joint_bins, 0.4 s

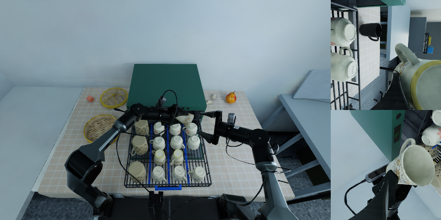R joints -5 62 -59 65 63 43, 272 -150 345, 53 75 -38, -59 0 -81, 84. L joints -33 95 -86 -66 48 -10, 320 -70 327, 19 -91 -37, 2 -37 93, 56. Camera -97 12 897, 62 0 -78, 2 -100 2

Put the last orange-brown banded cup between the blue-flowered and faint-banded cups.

127 104 127 52 119 85 217 83 146 109 213 140 155 112
